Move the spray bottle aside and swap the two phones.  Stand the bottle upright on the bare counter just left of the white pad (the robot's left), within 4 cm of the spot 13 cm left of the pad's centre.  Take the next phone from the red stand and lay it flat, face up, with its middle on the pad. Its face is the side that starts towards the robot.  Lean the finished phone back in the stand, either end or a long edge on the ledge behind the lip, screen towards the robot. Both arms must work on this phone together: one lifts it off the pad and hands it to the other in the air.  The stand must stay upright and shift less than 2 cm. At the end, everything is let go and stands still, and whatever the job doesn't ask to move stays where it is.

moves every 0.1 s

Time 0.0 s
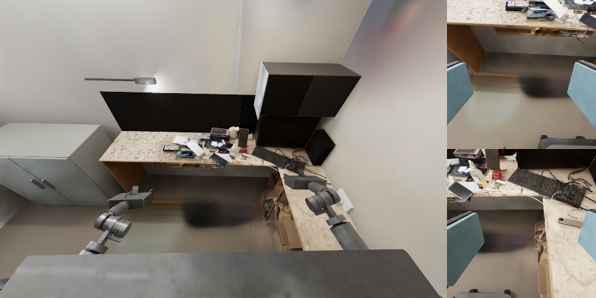C544 R596672373497565576600503502082e605636255 L399686354497566575600499505082e398639236 E500545

R495499496501499500500 L504499498499503501500
R490501489500498500500 L507502495498506503500
R479500480501496500500e511501482 L515500492497512505500
R470498475502494500500e514501476 L522499489496518506500
R464498467503492500500 L528498487496522508500
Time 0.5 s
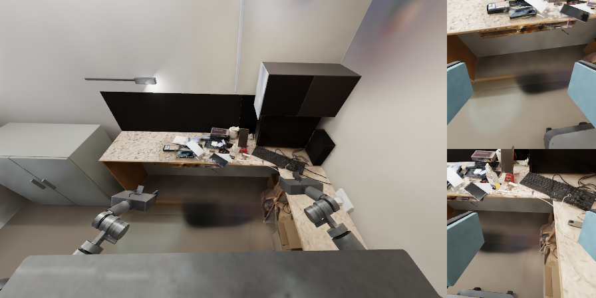C544 R587669367491561579600504508082e607637250 L406684352506567574599504488082e391638237 E500545

R458495463504491501500 L532497485495525509500
R455496461504491501500e505500467 L533497484494526509500
R455496462504491500500e507498470 L532496485495526510500
R454496461503489499500 L532496485495526510500
R455495462503490501500 L532496486495526510500
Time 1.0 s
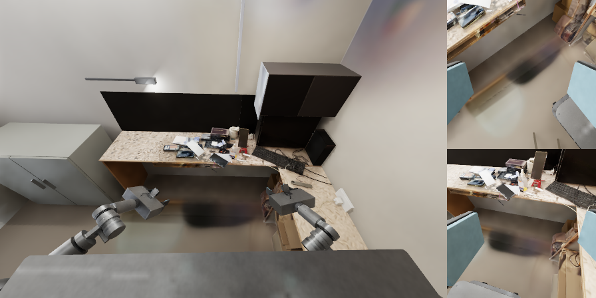C544 R563663347475552582596503527082e607637231 L427681344528577557577517439082e375632249 E500545

R455495462504491501500 L532495486496526509500
R454496462504491501500 L531495486496525509500
R454496461504491501500e496494474 L531496485495525510500
R455495461504491500500e497494476 L532495486495526510500
R460496466503491500500 L531495487496526510500
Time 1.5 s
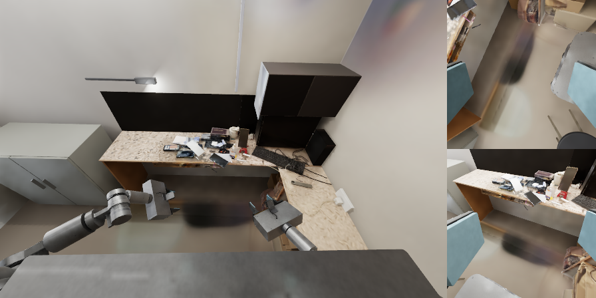C544 R539658327461543581590501543082e603635217 L446677336538586534536520409082e374625269 E500545

R465497470502493501500 L531495487496526510500
R475499478501495500500 L531495487495525510500
R484502485500497500500 L531495487495525509500e539495527
R492503491 L531494487496526509500e546498521
R498504496 L534495486495525509500
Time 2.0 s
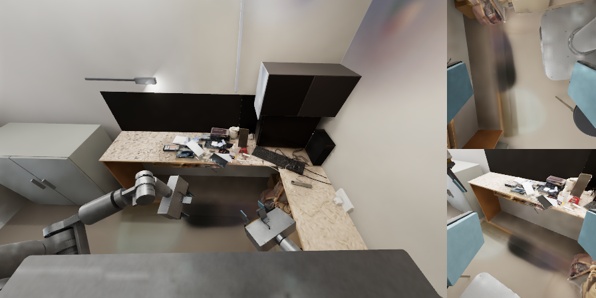C544 R530655320455540580587500549082e600633211 L464674329533594509486514402082e392620286 E500545

R500504498 L533494487495525509500
R500504497 L532494487496525509500e552486519
R500504497 L527495489496522509500e552491509
R499504498 L525496488496519507500
R499502499 L516497492497513505500
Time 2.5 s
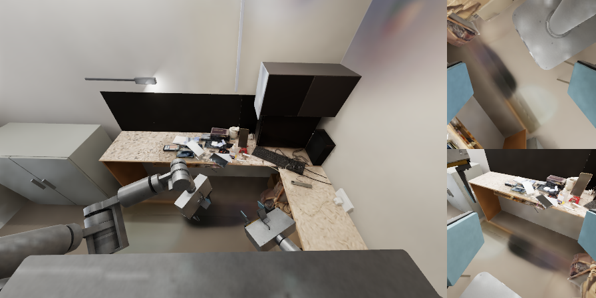C544 R530656320455540580587500549082e600633211 L479671324521598493448504415082e414612295 E500545

L508499495498508504500
L501502498499504503500e514502495
L497502499e507506493
L497503497
L496503499
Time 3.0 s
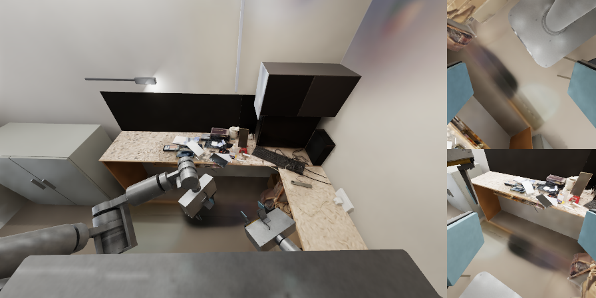C544 R530656320455541580587500549082e600633211 L482670323517598491442502419082e420611295 E500545

L495503499
L495503499
L497502500
L498501500
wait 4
R500507500e501507500 L500507500e500507500
R500514500e501514500 L500514500e500514500
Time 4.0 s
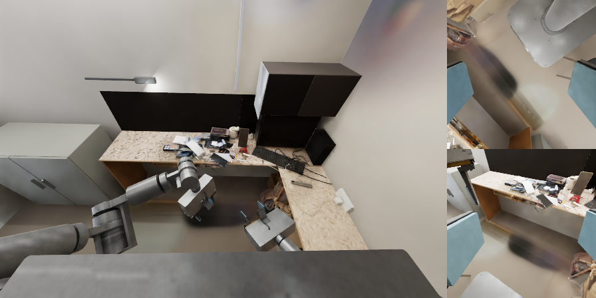C544 R530657320455541579587501549082e600634211 L482671323516598490442502419082e420612295 E500545

R500518500e500518499 L500518500e499518500
R501519500e500518499 L500518500e500519500
R500519500e500518500 L500518500e500519500
R500518500e500518500 L500519500e499518500
R500518500e500518500 L500519500e499518500
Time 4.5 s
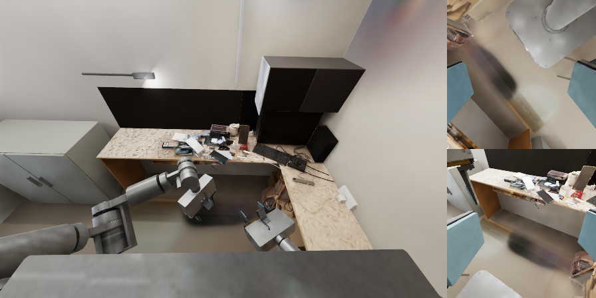C544 R528654319455541579587500549082e598630211 L480668323516598490442501419082e418609295 E500545

R500518500e500518500 L500518500e500519500
R500518500e500518500 L500518500e500519500
R500518500e501518500 L500518500e500519500
R500518500e501518500 L500518500e499519500
R500518500e500518500 L500518500e499518500
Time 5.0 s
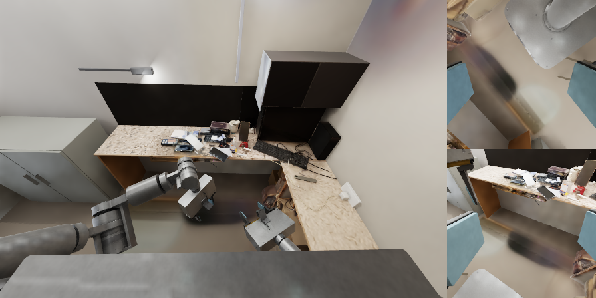C544 R528656319456541580588500548082e596632209 L480670324516598490440501420082e418611297 E500545

R500519500e500518499 L500519500e499519500
R500518500e500518500 L500519500e499519500
R500518500e500518500 L500518500e500519500
R500518500e500518500 L500518500e500519500
R500518500e500518500 L500518500e499518500
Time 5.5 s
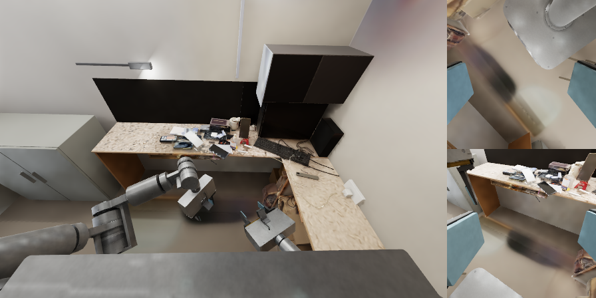C545 R533656318455541580587500549082e603633209 L485670321516598490442501419082e423611294 E500545

R500519500e500518500 L500518500e499518500
R500519500e500518500 L500518500e500519500
R500518500e500518500 L500518500e500519500
R500518500e500518500 L500519500e499519500
R500518500e500518500 L500519500e499519500
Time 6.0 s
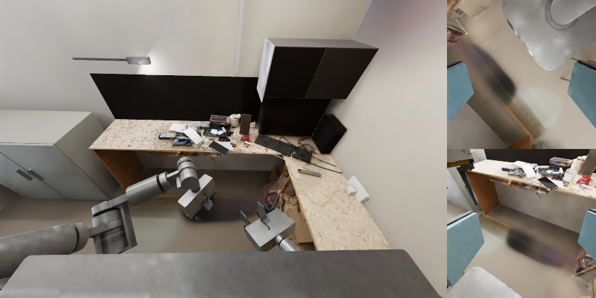C544 R531656320455541580587500549082e600633211 L483670323516598490441501419082e421611296 E500545

R500518500e500518500 L499518500e500518500
R501518500e501518500 L500518500e500518500
R500518500e500518500 L500518501e500518500
R500519500e500518500 L500518501e500519500
R500519500e500518500 L500518500e500519500
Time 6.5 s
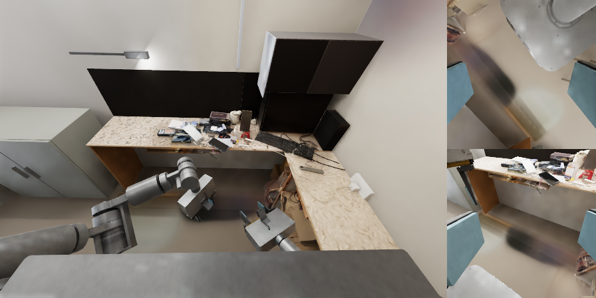C544 R528655319457541580588500547082e596631209 L480669323516598490440501420082e418610297 E500545

R500518500e500518500 L500518500e499519500
R500518500e500518500 L500518500e499518500
R500512500e500512500 L500513500e499513500
R500506500e500506500 L500507500e500507500
R500503500e500504500 L500503500e500504500
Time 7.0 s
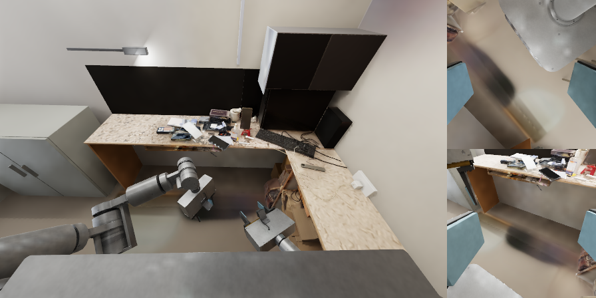C545 R529657318455541580587501549082e598634209 L480672322515598490441501419082e419612295 E500545

R500503500e500505500 L500503500e499504501
R500503500e499506500 L500503500e499505501
R500504500e500505500 L500504500e499505500
R500503500e500503500 L500503500e499504500
R500503500e499504500 L499503500e499504500
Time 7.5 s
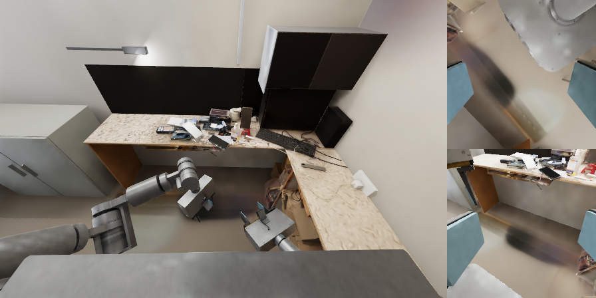C545 R532657317455541579587501549082e602634209 L483672320516598490442501419082e422612293 E500545

R500503500e499505500 L500503500e499505501
R500503500e500506500 L500503500e500505501
R500504500e500505500 L500504500e500505500
R500503500e500504500 L500503500e500504500
R500503500e500505500 L500503500e499504501
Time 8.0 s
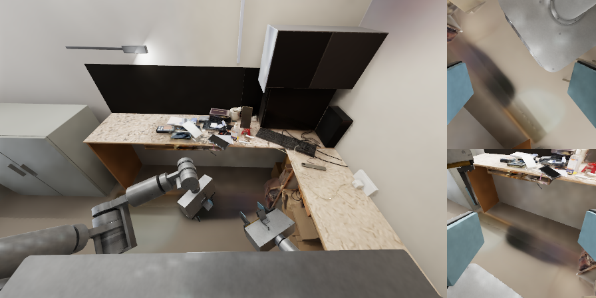C545 R532657317455541579587501549082e602634209 L483672321516598490442501419082e422612293 E500545

R500503501e499506500 L500503500e499504501
R500504501e500504500 L500504501e500504500
R500503500e500503500 L500503500e500503500
Re500503499 Le499503501
Re500503499 Le499502501
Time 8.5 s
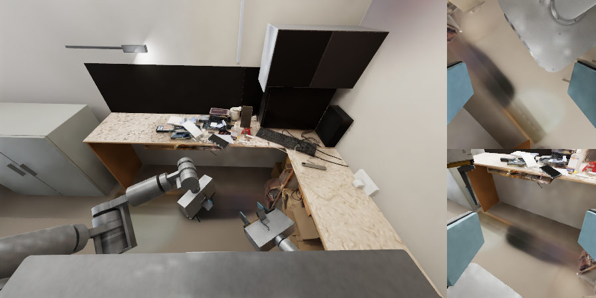C544 R533654318455541580587501549082e603630209 L485668321516598490441501419082e424609294 E500545

Re500503500 Le500502501
Re500503500 Le500503501
Re500503500 Le500503501
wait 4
B505500499
B510500499
B515500500
B518500500
B519500500
B519500500
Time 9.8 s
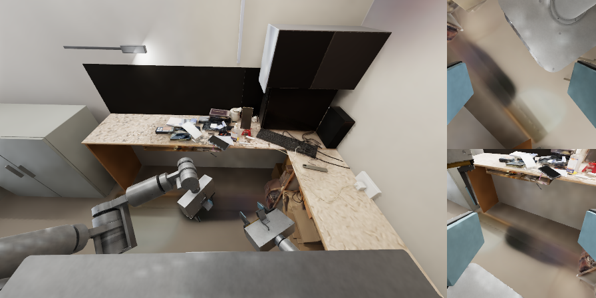C545 R524656321455541579587501549082e594632212 L476670324516598490441501419082e415611297 E500545

B519500500
B519500500
B519500500
B519500500
B519500500
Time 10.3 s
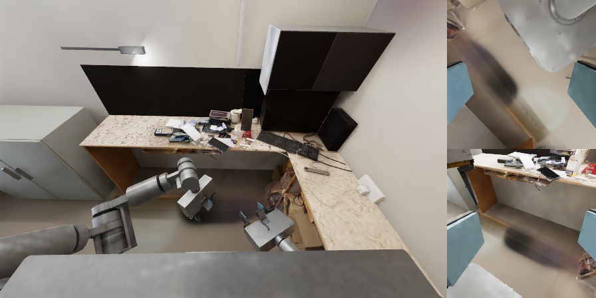C544 R528654320455541580587501549082e598630211 L480669324516598490441501419082e419609297 E500545

B518500500
B518500500
B518500500
B519500500
B519500500
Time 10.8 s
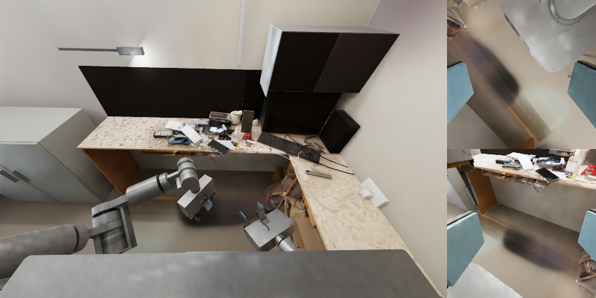C544 R532652321455541579587501549082e602628212 L484666324516598490441501419082e422606297 E500545

B519500500
B519500500
B519500500
B519500500
B519500500
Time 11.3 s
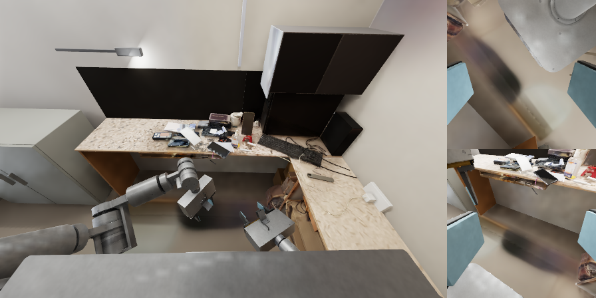C544 R528655319456541580588501548082e597631209 L479669323515598490441501419082e418610296 E500545

B519500500
B518500500
B518500500
B518500500
B519500500
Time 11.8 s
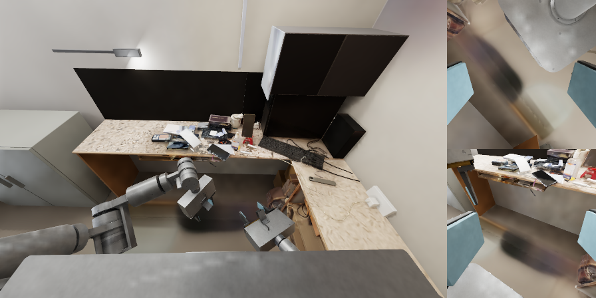C545 R531658315454541579587501550082e603634208 L483672318516598490442501418082e422613290 E500545

B519500500
B519500500
B519500500
B519500500
B519500500
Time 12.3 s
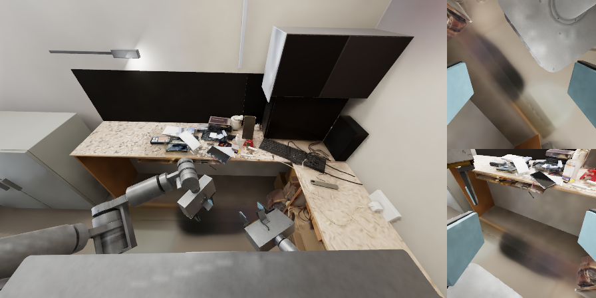C545 R529658318455541579587501549082e599634209 L481672322516598490441501419082e419613294 E500545

B519500500
B519500500
B519500500
B519500500
B518500500
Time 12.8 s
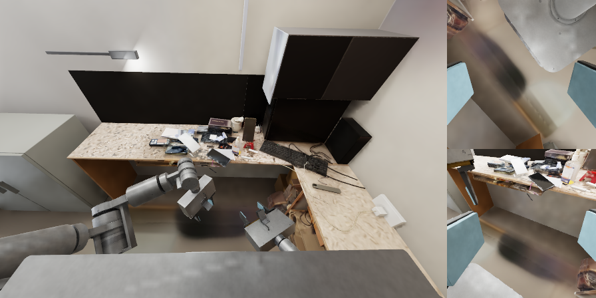C544 R532655320455541580587501549082e602631211 L484669324516598490441501419082e422610296 E500545

B518500500
B518500500
B519500500
B519500500
B519500500
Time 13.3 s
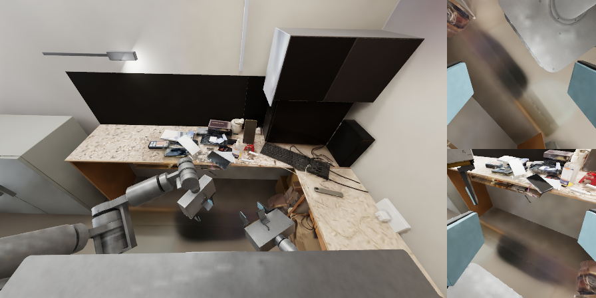C544 R528652322455541580587501549082e598628213 L480667325516598490441501419082e419607298 E500545

B519500500
B519500500
B519500500
B519500500
B519500500
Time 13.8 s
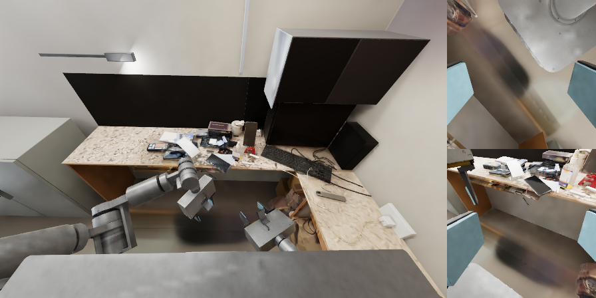C545 R528660319455541579587501549082e598636211 L480674323516598490442501419082e419615295 E500545

B519500500
B519500500
B519500500
B518500500
B518500500
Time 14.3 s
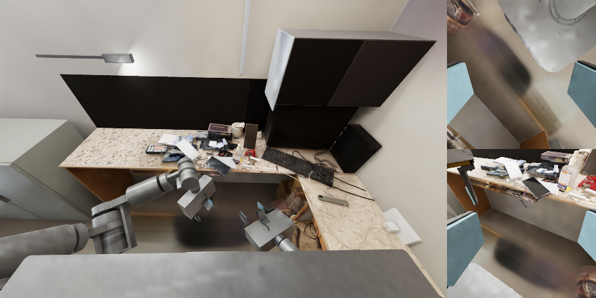C544 R529654318455541580587501548082e599630209 L481668322516598490441501419082e420608295 E500545

B518500500
B519500500
B519500500
B519501500
B519501500
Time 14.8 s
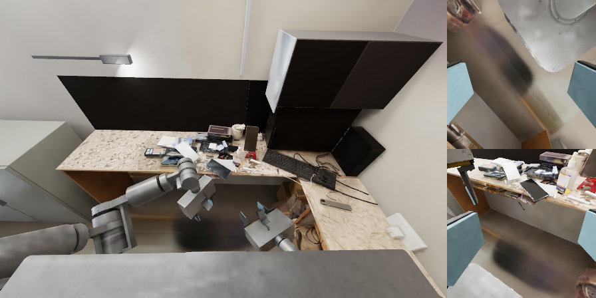C545 R527656318455541580587501549082e597632209 L479670322516598490441501419082e418611294 E500545

B519501500
B519501500
B519501500
B519501500
B518501500
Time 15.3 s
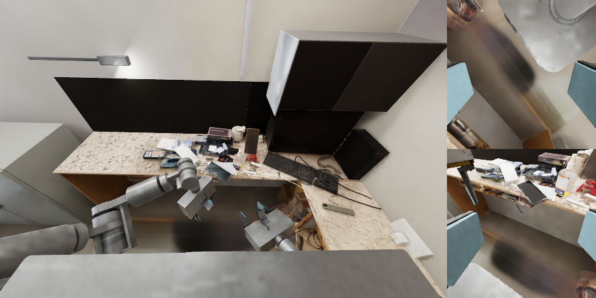C544 R529656320455541579587501549082e600632212 L481670324516598490442501419082e420611296 E500545

B518500500
B518500500
B519501500
B519501500
B519501500
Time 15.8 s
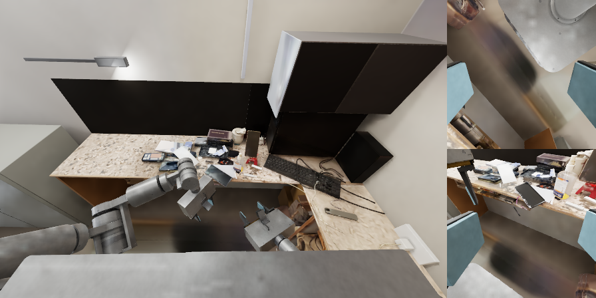C545 R530655318455541580587501549082e599631210 L482669322516598490441501419082e420609295 E500545

B519501500
B519501500
B519501500
B519501500
B519501500
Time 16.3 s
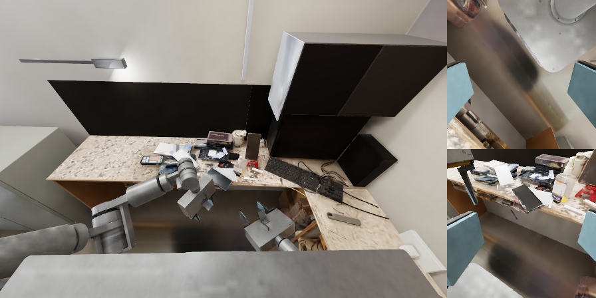C544 R527657318455541579587501549082e597633209 L479671322516598490441501419082e417612294 E500545

B519500500
B519500500
B519501500
B519501500
B518501500
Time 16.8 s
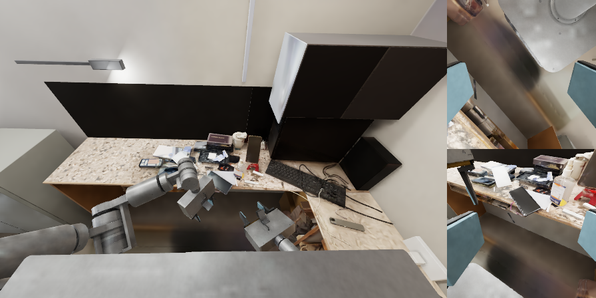C544 R527653315456541580588501548082e596629206 L479668320515598490441501419082e417608292 E500545

B518501500
B518501500
B519501500
B519501500
B519500500
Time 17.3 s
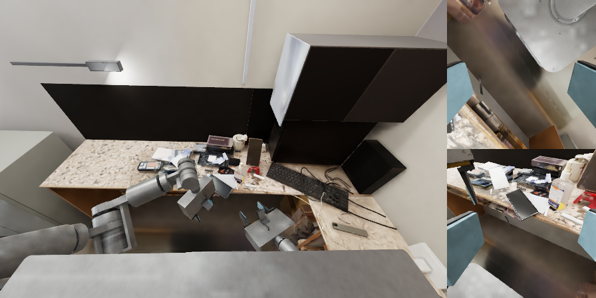C545 R531658317455541579587501549082e601634209 L483672321516598490442501419082e422612293 E500545

B519500500
B519501500
B519501500
B519501500
B519501500
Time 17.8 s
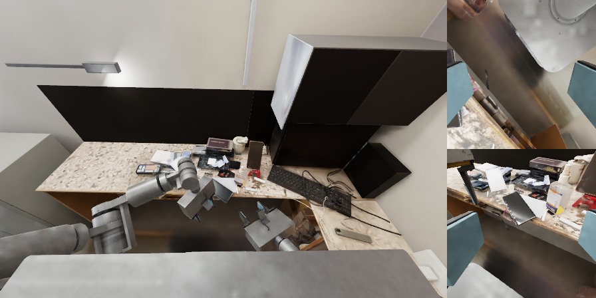C544 R527656319455541580587501549082e596632210 L479670323516598490441501419082e417611296 E500545

B519501500
B519501500
B519501500
B518500500
B518500500
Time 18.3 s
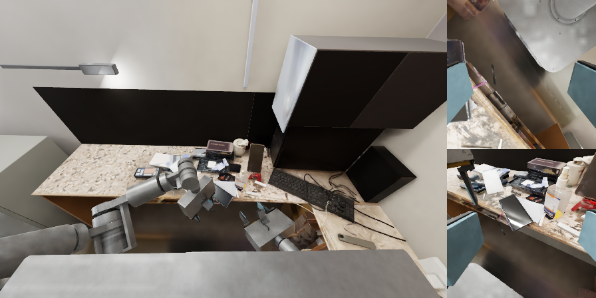C545 R529656316456541580588501548082e598632207 L480670320515598490441501419082e419610293 E500545

B518501500
B519501500
B519501500
B519501500
B519501500
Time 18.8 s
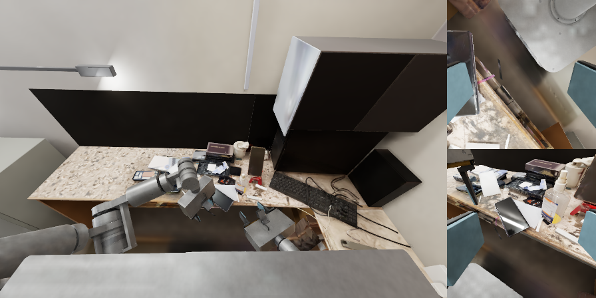C544 R529653318455541579587501549082e599629209 L481667321516598490442501419082e419608293 E500545

B519501500
B519501500
B519500500
B519500500
B519501500
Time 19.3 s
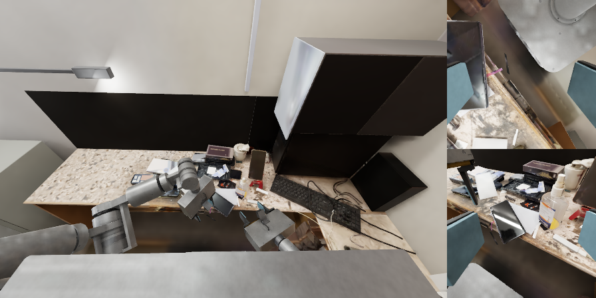C544 R528654319456541580587501548082e598630210 L480669323515598490441501419082e419609295 E500545

B519501500
B519501500
B518501500
B518501500
B518501500
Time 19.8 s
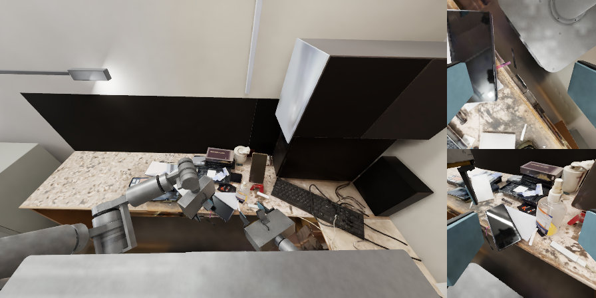C544 R525652324456541580588501548082e595628215 L477666328515598490441501419082e416607301 E500545

B519500500
B519500500
B519501500
B519501500
B519501500
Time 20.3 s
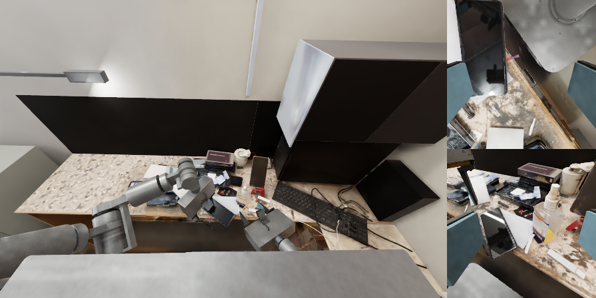C544 R531657323455541579587501549082e601633214 L482671326516598490442501419082e421611299 E500545

B519501500
B519500500
B519500500
B519501500
B519501500
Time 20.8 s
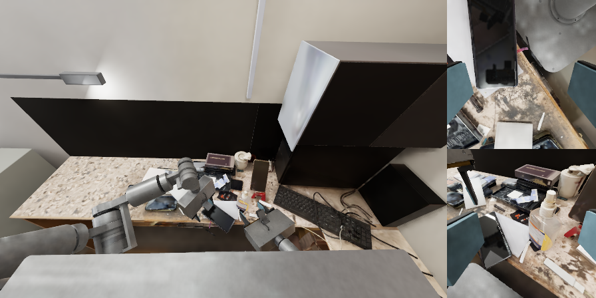C544 R531655320455541580587501549082e600631211 L483669324516598490441501419082e421610297 E500545

B518501500
B518501500
B518501500
B514501500
B509500500
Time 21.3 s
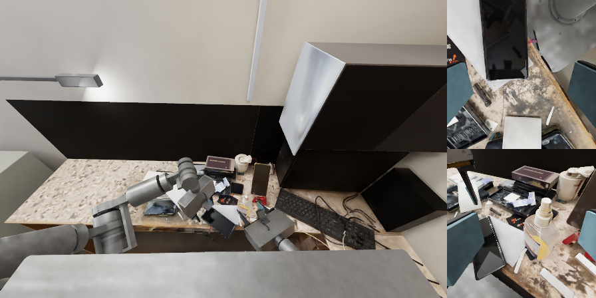C544 R529656319455541579587501549082e600632211 L481671323516598490442501419082e420611295 E500545

hold
hold
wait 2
R501503504500500500494 L503505500
R501505508500500500494 L506509499502499500500
R502509515500500500487 L511518498504499501500
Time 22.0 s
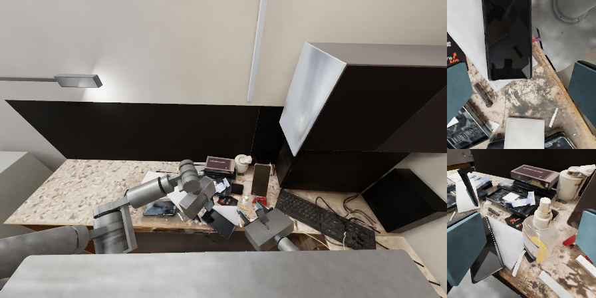C545 R528659317456541580588501548075e597634209 L481674320515599492442502419082e420613291 E500545

R502513520500500500489 L515526496505499503500e520514481
R501514523501500500487 L516530495505498503500e524515477
R499514524501500500490 L519532494505498502500
R497512522500500499487 L513528496504499502500
R494509519500500499490 L509523497502499501500
